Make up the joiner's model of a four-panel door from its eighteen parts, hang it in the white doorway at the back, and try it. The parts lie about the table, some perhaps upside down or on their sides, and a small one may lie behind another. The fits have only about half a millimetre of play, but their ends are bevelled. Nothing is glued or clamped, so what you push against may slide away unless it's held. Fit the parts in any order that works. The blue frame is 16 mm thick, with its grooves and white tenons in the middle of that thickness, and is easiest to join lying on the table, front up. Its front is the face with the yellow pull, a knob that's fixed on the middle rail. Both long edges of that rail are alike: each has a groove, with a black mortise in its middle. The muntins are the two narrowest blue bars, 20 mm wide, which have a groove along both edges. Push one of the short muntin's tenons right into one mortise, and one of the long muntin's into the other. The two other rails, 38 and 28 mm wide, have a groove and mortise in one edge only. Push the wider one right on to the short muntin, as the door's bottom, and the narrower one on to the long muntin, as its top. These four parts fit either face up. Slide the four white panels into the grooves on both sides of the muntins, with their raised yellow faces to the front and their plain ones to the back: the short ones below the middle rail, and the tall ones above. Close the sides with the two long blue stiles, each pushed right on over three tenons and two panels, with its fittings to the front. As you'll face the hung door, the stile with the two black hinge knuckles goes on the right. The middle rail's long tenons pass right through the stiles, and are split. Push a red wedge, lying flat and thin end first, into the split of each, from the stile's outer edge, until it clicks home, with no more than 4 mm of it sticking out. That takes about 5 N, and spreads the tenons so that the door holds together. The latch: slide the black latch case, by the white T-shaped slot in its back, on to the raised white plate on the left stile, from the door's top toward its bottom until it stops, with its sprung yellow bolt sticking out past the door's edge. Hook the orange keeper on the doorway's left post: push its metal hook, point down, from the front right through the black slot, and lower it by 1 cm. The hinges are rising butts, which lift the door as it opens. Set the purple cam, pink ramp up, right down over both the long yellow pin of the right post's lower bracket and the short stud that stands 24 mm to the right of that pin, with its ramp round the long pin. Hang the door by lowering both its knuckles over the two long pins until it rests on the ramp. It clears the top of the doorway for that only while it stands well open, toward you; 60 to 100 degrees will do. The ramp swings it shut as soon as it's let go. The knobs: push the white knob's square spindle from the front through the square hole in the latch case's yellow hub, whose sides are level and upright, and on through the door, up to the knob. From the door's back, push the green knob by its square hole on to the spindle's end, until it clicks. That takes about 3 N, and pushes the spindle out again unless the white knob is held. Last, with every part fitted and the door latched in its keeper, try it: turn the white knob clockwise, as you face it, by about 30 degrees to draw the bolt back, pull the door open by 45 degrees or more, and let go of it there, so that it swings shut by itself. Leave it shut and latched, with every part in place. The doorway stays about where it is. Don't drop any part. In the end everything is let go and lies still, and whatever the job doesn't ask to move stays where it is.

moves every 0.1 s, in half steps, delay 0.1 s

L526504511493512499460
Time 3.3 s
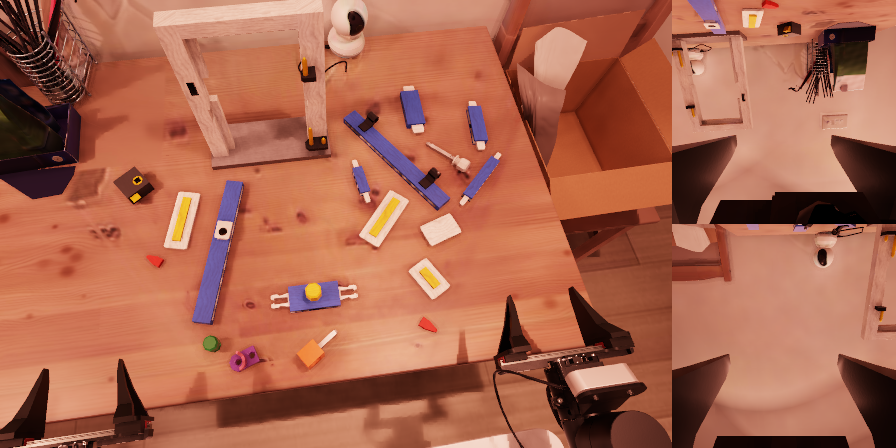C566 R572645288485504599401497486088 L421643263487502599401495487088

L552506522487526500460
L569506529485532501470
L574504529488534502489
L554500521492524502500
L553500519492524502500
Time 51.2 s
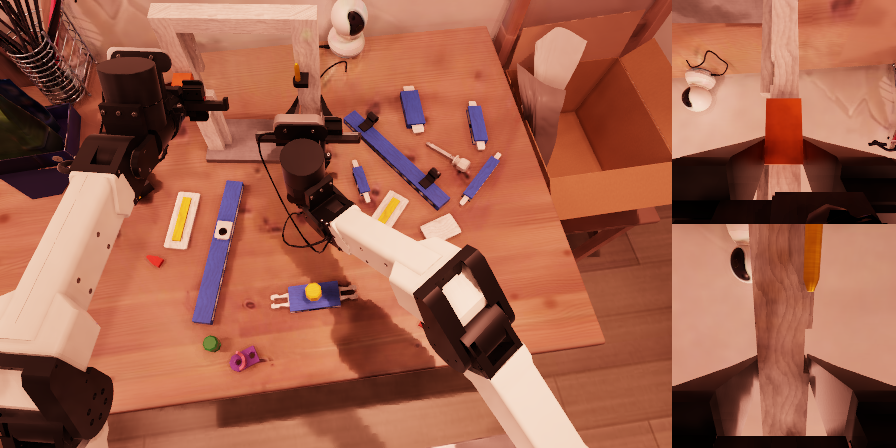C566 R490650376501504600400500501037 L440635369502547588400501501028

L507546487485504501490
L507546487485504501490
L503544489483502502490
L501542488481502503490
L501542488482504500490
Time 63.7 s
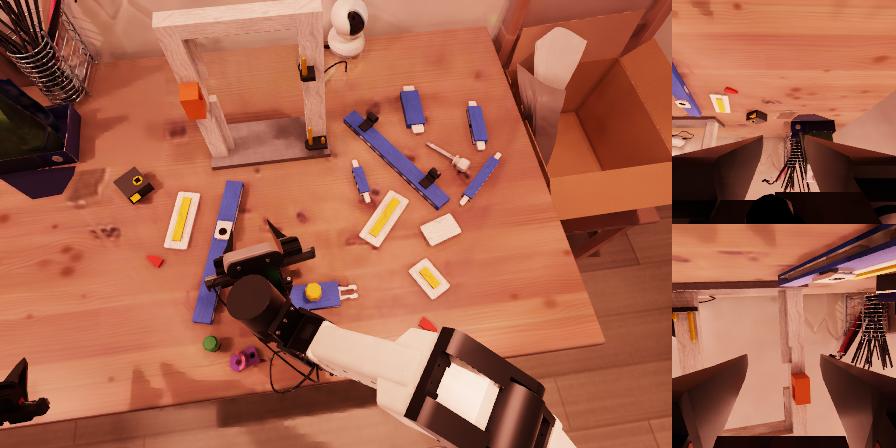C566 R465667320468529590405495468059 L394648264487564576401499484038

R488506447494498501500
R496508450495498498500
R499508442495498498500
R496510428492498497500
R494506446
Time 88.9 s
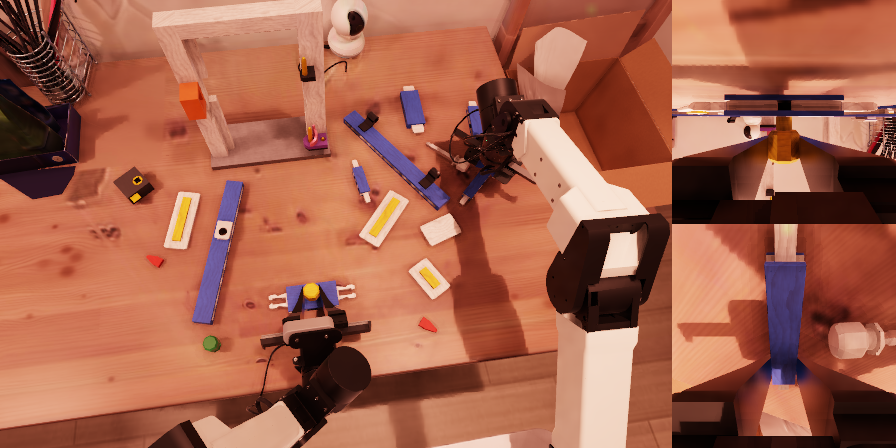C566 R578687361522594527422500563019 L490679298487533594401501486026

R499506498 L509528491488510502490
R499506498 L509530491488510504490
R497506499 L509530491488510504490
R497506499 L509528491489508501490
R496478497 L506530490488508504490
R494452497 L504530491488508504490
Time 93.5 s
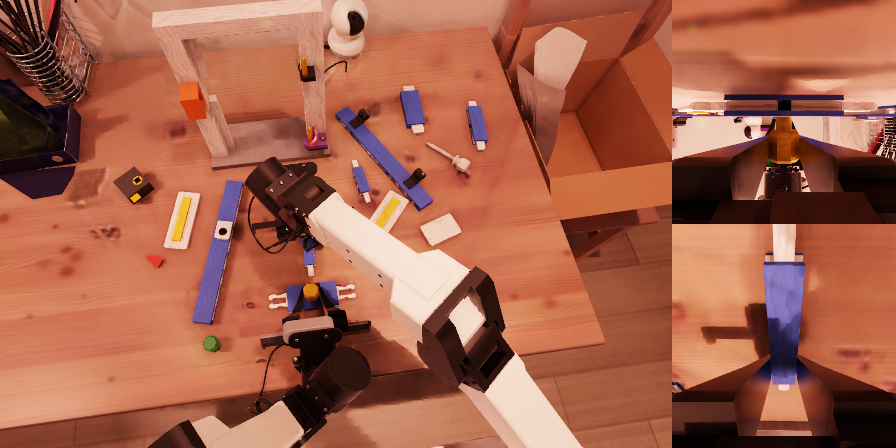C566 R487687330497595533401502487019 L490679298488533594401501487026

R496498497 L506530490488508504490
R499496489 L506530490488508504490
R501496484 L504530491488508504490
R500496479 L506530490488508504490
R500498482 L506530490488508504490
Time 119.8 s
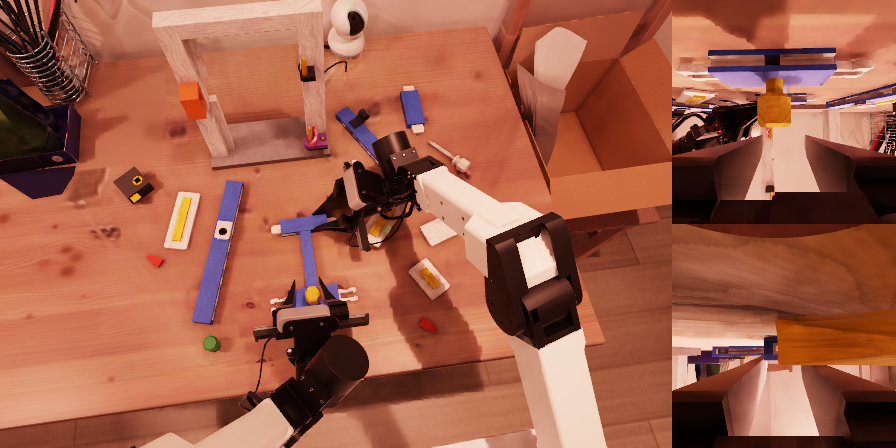C566 R491685332414549485516497401027 L487672301487538592401498487038

R507514512503504494490 L462516547478508509500
R506514511503504494490 L454516554478508509500
R506514511503504494490 L469514535486506507500
R508514511503504494490 L468514530485508506492
R507514510503504494490 L459514538482508505492
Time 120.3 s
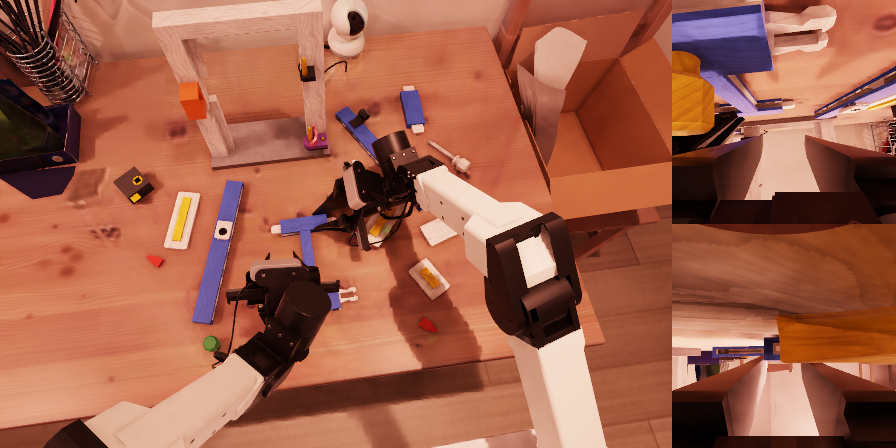C566 R491685332415549484516497401027 L477674311488550586401492491037

R506514511503504494490 L444512548480506506495
R506514511503504494490 L460512532485506506500
R507514510503504494490 L463512524486508503500
R507514510503504494490 L452510530484510499500
R506514511503504494490 L438510537482508500500
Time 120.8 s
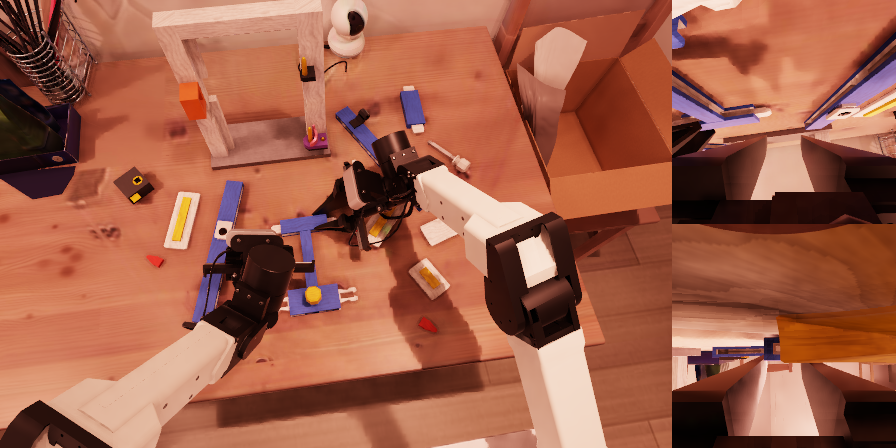C566 R491685332415549484516497401027 L466676320490560579401489496031

R506514511503504494490 L457508525488506502500
R507514510503504494490 L459508517488508499500
R507514510503504494490 L451506519486510496500
R506514511503504494490 L432504525485508497500
R506514511503504494490 L452504516488508499500
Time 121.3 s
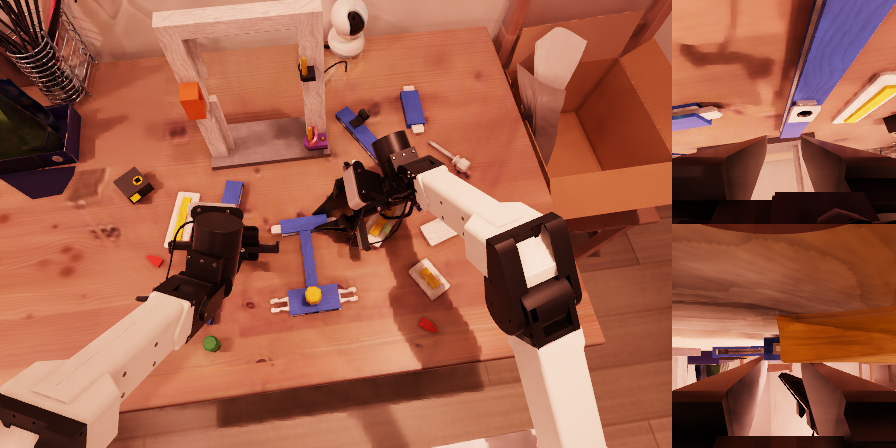C566 R491685332415549484516497401027 L452676327494568573400491499031

R506514511503504494490 L456504512489510497500
R507514510503504494490 L450502513490510494500
R507514510503504494490 L438498515490508494500
R506514511503504494490 L461500507494506497500
R507514510503504494490 L472502503495508496500
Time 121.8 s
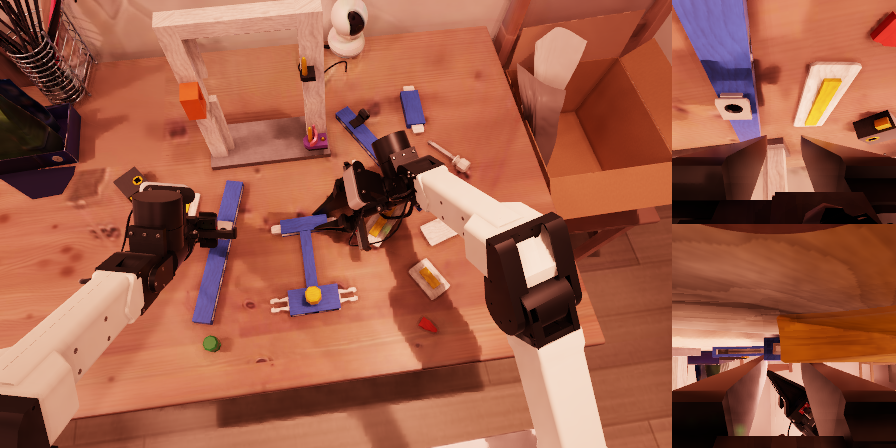C566 R491685332415550484516497401027 L437676331498573568400495503031

R507514510503504494490 L477502503495508496500
R506514511503504494490 L471500504495506496500
R507514510503504494490 L472500503496504497500
R507514510503504494490 L483502502498506496500
R507516510503504494490 L491506505498506496500
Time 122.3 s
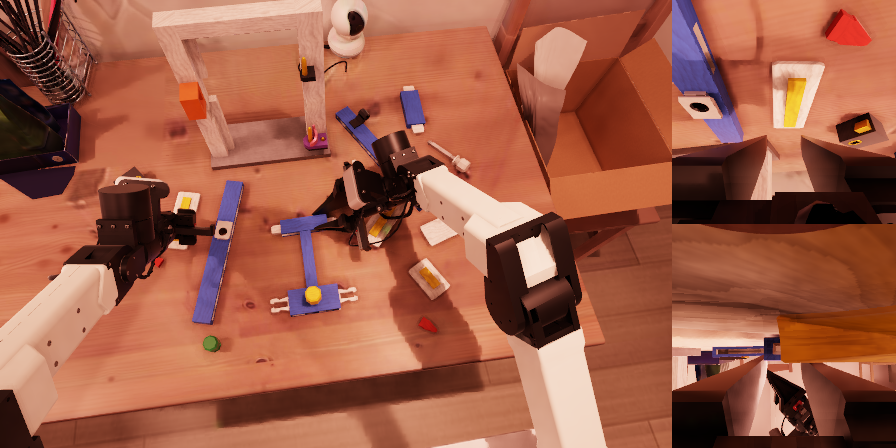C566 R491685332415550484516497401027 L430676331502575566400498505031

R506514511503504494490 L491510505
R506514511503504494490 L493510504
R507514510503504494490 L491510505
R507514510503504494490 L492510506501504497500
R506514511503504494490 L495506507
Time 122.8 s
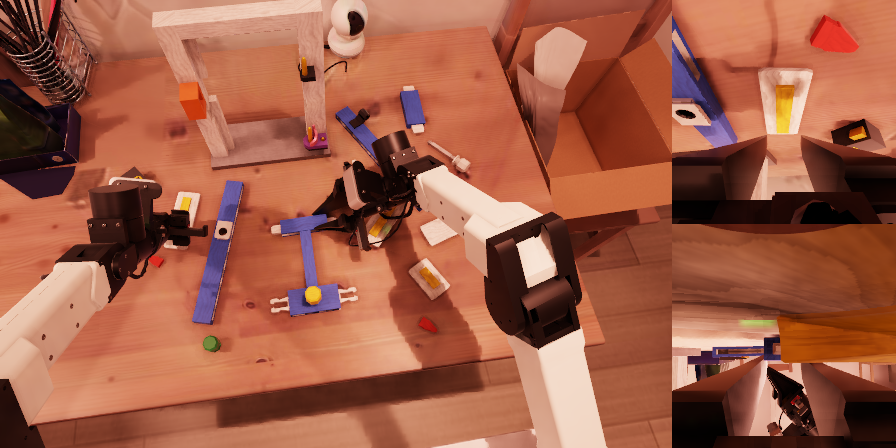C566 R491685332415550484516497401027 L427678331504576564400499507031

R507514510503504494490 L501502506
R507514510503504494490 L505498504
R506514511503504494490 L505498504
R507514510503504494490 L505500504
R507514510503504494490 L505500504
R507514510503504494490 L504500503
R506514511503504494490
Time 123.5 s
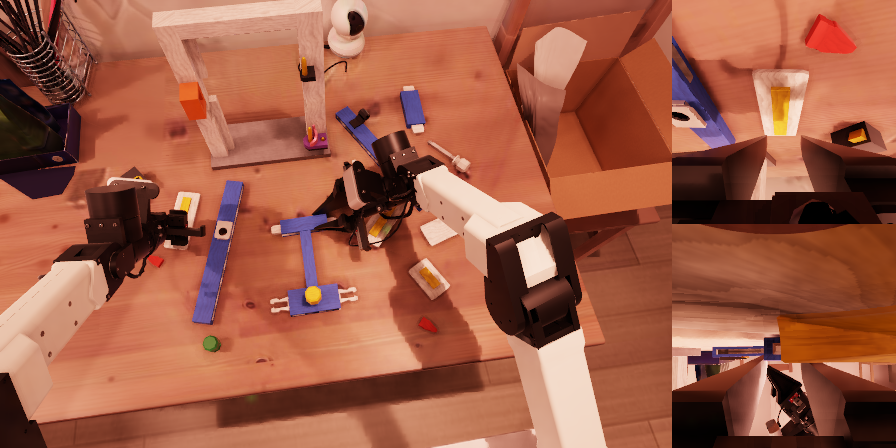C566 R491685332415550484516497401027 L427679332505576565400500508031

R507514510503504494490
R507514510503504494490
R506514511503504494490
R507514510503504494490 L502510504
R507514510503504494490 L505520506500502500500
R506514511503504494490 L505518504
R507514510503504494490 L502516504
R507514510503504494490 L500514504
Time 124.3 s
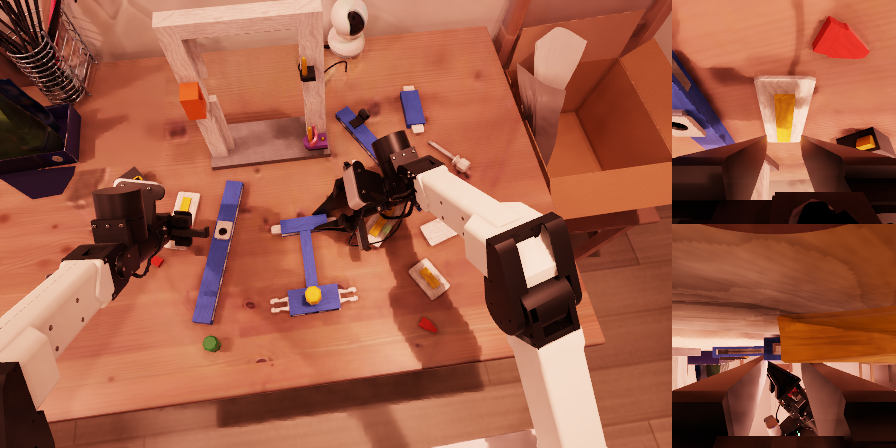C566 R491685332415550484516497401027 L428682333506576565400500509031

R507514510503504494490 L501514502
R507514510503504494490 L501514502
R507514510503504494490 L499514503
R506514511503504494490 L499516503
R506514511503504494490 L498514501
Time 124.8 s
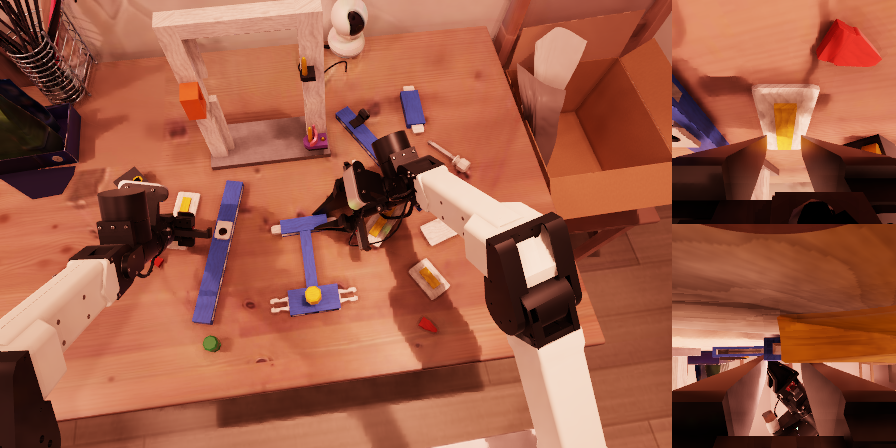C566 R491685332415550484516497401027 L428685334506576565400500509031

R507514510503504494490 L500510500
R507514510503504494490 L500506500
R506514511504504495490 L499506498498500501470
R507514510503504494490 L498506496498500501470
R506514511503504494490 L498506496498500501484
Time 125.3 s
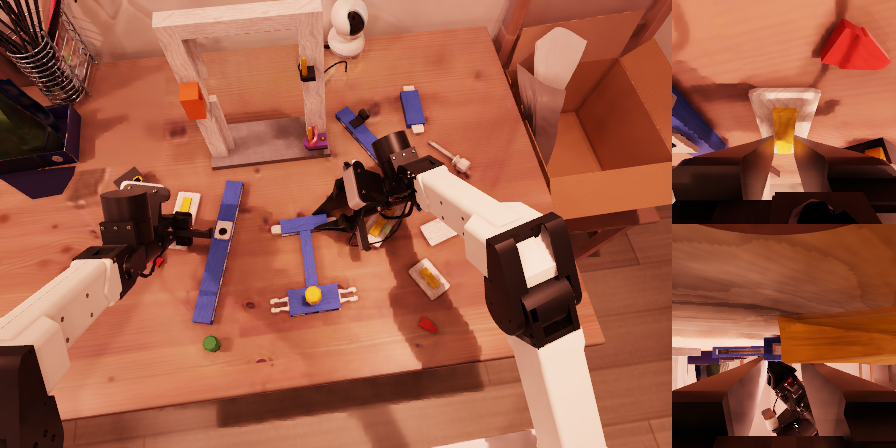C566 R491685332415549484516497401027 L428686335506575565400500510016

R506514511503504494490 L497506495498498501486
R507514510503504494490 L498506496498498501486
R507514510503504494490 L498506496497498499486
R507514510503504494490 L498504496
R507514510503504494490 L498506496
R507514510503504494490 L498506496
R506514511503504494490 L498504496
R507514510503504494490 L498504496
R507514510503504494490 L500504496
R507514510503504494490 L498504496
R507514510503504494490 L498504496
R507514510503504494490
R507514510503504494490 L501502497
R507514510503504494490
R506514511503504494490 L501502497
R507514510503504494490 L499502498
R507514510503504494490
R507514510503504494490
R506514511503504494490
R507514510503504494490
R507514510503504494490
R507514510503504494490
R507514510503504494490 L498476496
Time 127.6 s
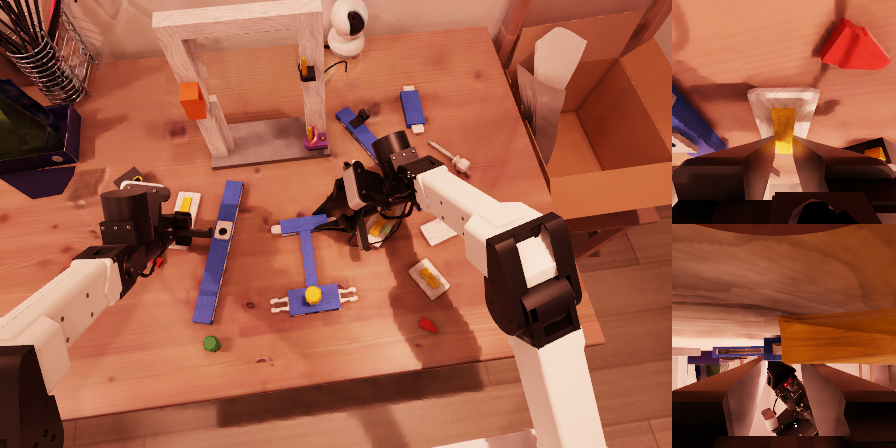C566 R491685332415549484516497401027 L428686335506575565400500509015

R506516508503504494490 L495452496
R506516508503504494490 L521444489500496500490
R507514510503504494490 L550438492505494502490
R507514510503504494490 L555448501509496500490
R507514510503504494490 L555466498509494500490
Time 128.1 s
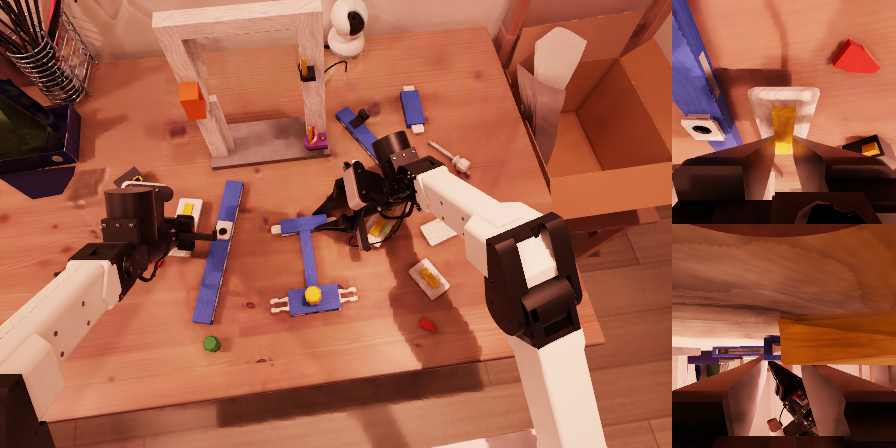C566 R491685332414549485516497401027 L433680329505580560400501506015

R507514510503504494490 L560478493507490501490
R506514508503504494490 L568478491509486500490
R507516510503504494490 L551474503511492499490
R507516510502504495490 L547472500512492498490
R506516508502504495490 L554472492512488498490
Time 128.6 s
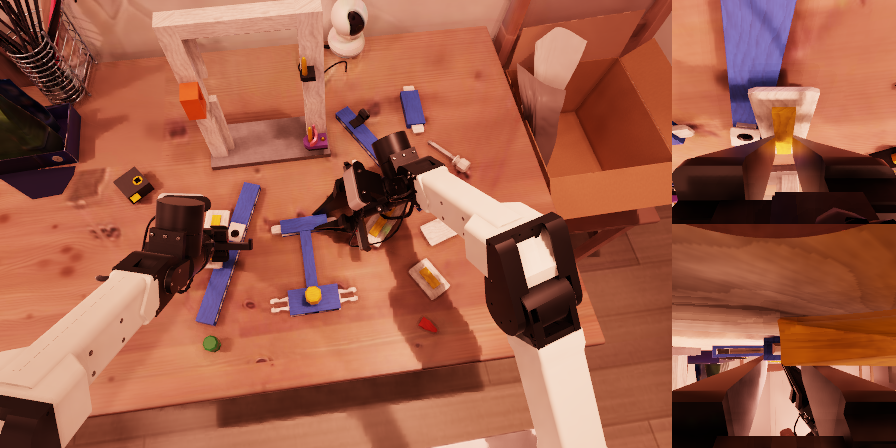C566 R491685332414549485516498401027 L445681323500582558400500500015

R507514510503504494490 L571472485512488498490
R507514510503504494490 L553474497513492495490
R507514510502504495490 L546474494514490497490
R507514510502504495490 L554472487517488498490
R506514508502504495490 L565470482517488498490
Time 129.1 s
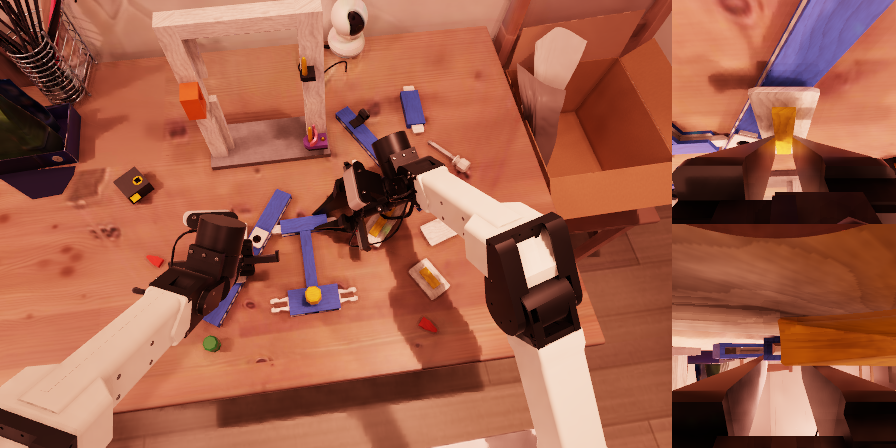C566 R491685332414549485516498401027 L455681316493581558400498490015

R507514510503504494490 L569482482517492493490
R507514510503504494490 L561488483516494492490
R506516508502504495490 L552490491516496492490
R507514510502504495490 L547500500511504490490
R507514510502504495490 L543508509509508486490
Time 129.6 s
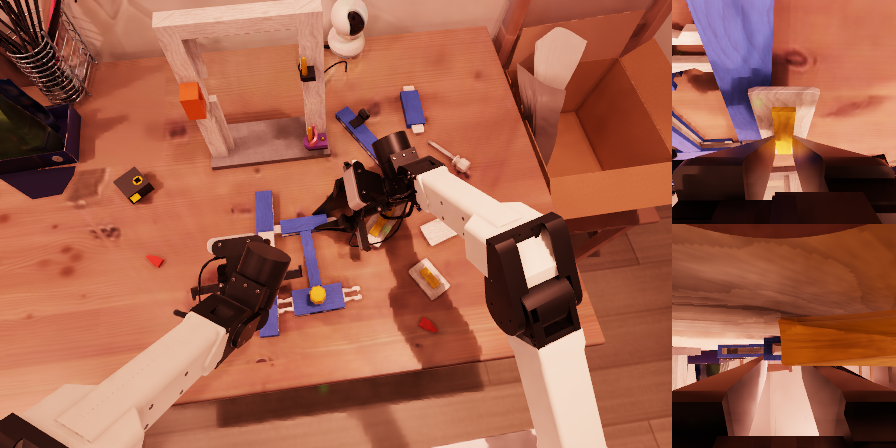C566 R491685332414549485516498401028 L462681309482576562402494479015

R507514510502504495490 L542514512506510486490
R507514510503504494490 L544516511505512484490
R506514508503504494490 L544518506501514486490
R505514506502504495490 L549516503499514485490
R505514506502504495490 L553516502496514484490
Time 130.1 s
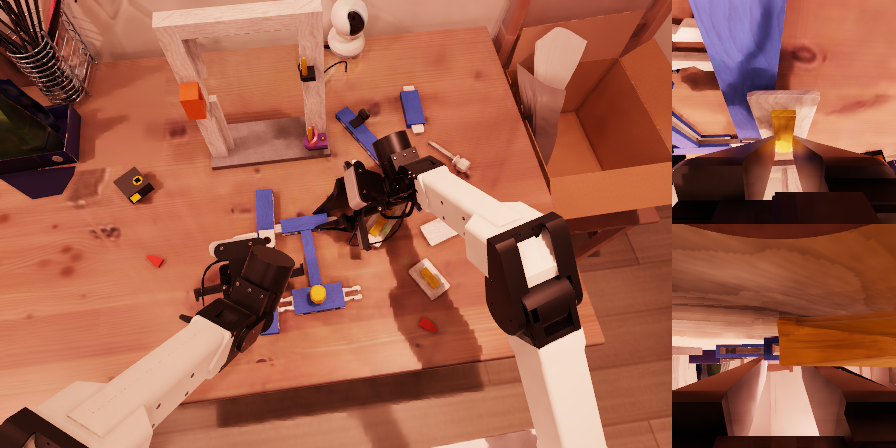C566 R491685332414549485516498401028 L462681311480573566403494477015

R505514506501504493490 L557516501496516484490
R505514506501504493490 L564516500495518482490
R505514506502504495490 L563516499495518482490
R505514504502504495490 L562518497494518480490
R505514504502504495490 L560518498496518480490
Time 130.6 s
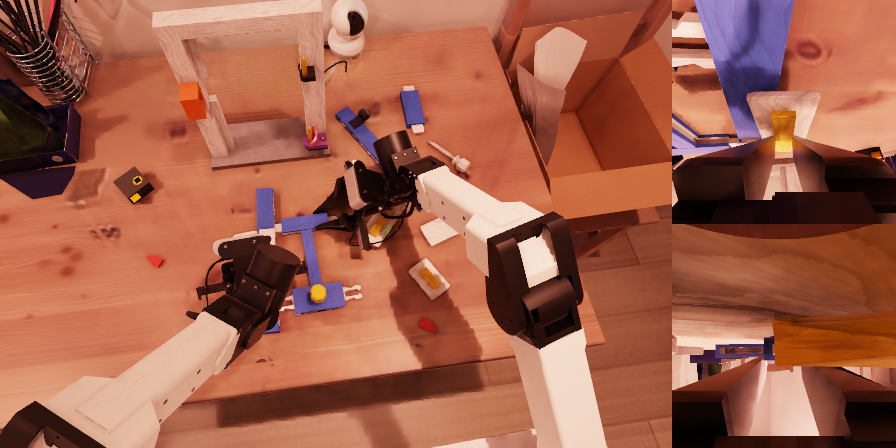C566 R491685333414549486516498401028 L462681312477572566403492475015

R505514504501502493490 L562518497496520480490
R503514505501502493490 L562518497495520478490
R505514504501504493490 L560518498493520479490
R505514504502504495490 L561518495493520479490
R505514504502504495490 L561518495493520479490
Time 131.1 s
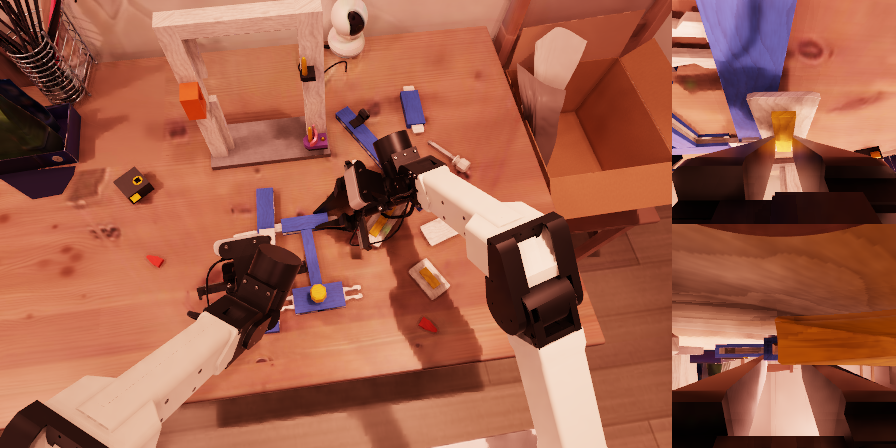C566 R491685333414550486516499401028 L463681312477572566404492475015

R505514504501504493490 L561518495493520479490
R503514505499504494490 L561518495493520479490
R505514504499504494490 L556518495493520479490
R505514504499504494490 L550518496493520479490
R505514504499502494490 L552518495493520479490
R505514504499504494490 L552518495494520480490
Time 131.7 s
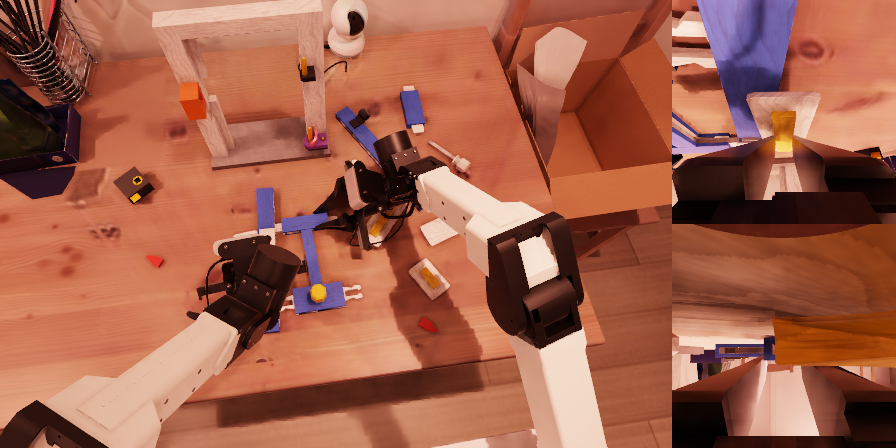C566 R491685333414550486516499401028 L463681312477571566404493474015

R505514504502504495490 L546518494492520481490
R505514504502504495490 L539518493492520481490
R505514504499504494490 L535518493492520481490
R505514504499504494490 L529516491492518484490
R505514504499504494490 L529516491493518488490
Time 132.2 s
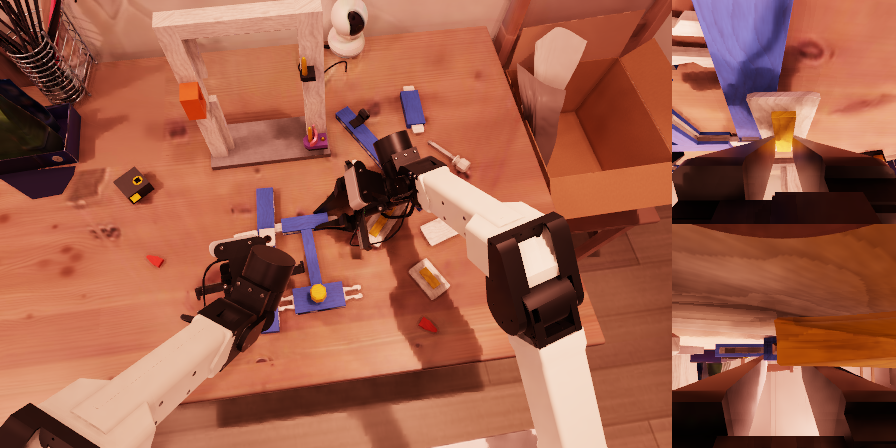C566 R491685333414550486516499401028 L462682312481572567403497476015

R505514504499504494490 L524516490493516490490
R505514504499504494490 L519516490493516490490
R505514504499504494490 L519516490492514493490
R505514504499504494490 L521518489492512493490
R505514504499504494490 L521520489493512495490
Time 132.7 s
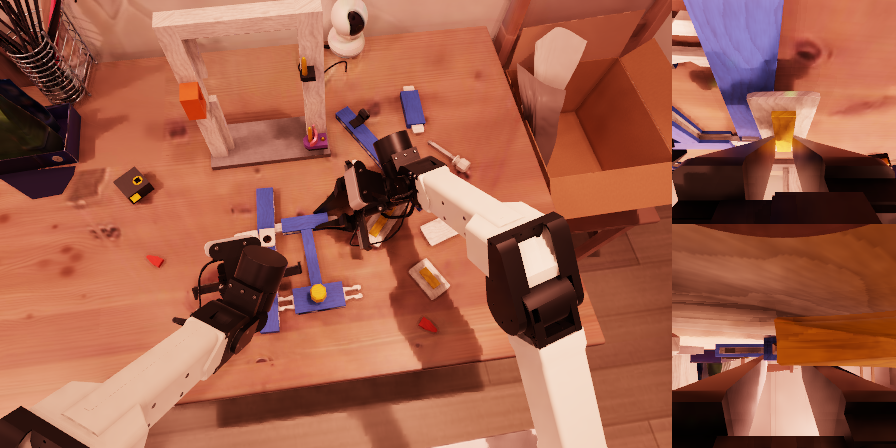C566 R491685333414550486516499401028 L462682312484572568402500478015

R505514504499504494490 L521520489493512495490
R504514503499504494490 L521520489493512495490
R505514504499504494490 L521520489491512496490
R505514504499504494490 L521520489491512496490
R505514504499504494490 L521520489491512496490
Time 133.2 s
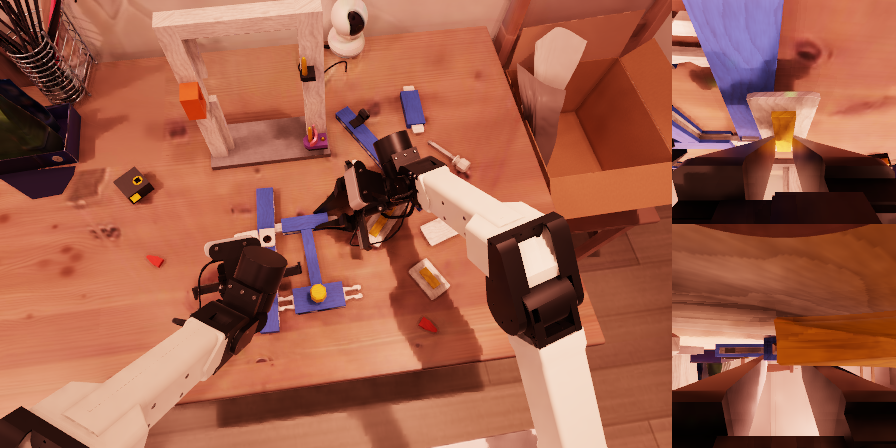C566 R491685333414550486516499401028 L462682312485572568402500478015

R505514504499504494490 L521520489491512496490
R505514504499504494490 L521520489491512496490
R505514504499504494490 L521520489493512495490
R505514504499504494490 L521522489493512495509
R505514504499504494490 L521524489491512496500
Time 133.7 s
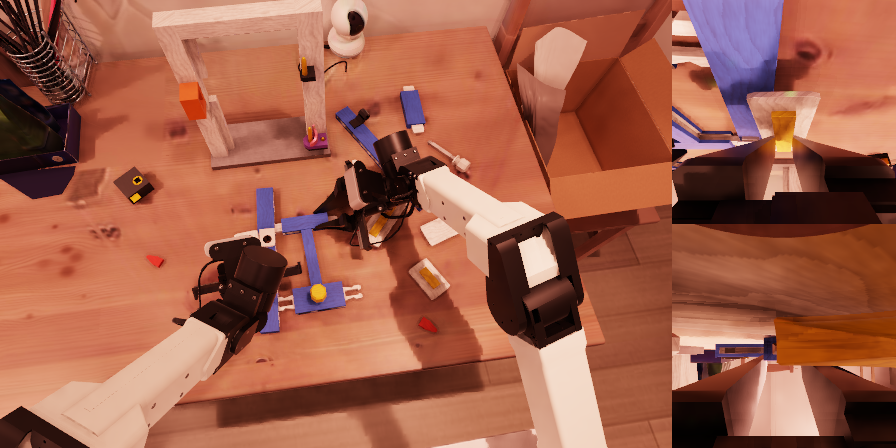C566 R491685333414550486516499401028 L462682312485572568402500478015

R505514504499504494490 L521524489491512496500
R505514504499504494490 L521524489491512496500
R505514504499504494490 L521524489490512494500
R505514504499504494490 L521524489492512493500
R505514504499504494490 L521524489492512493500
R505514504499504494490 L521524489490512494500
R505514504499504494490 L521524489490512494500
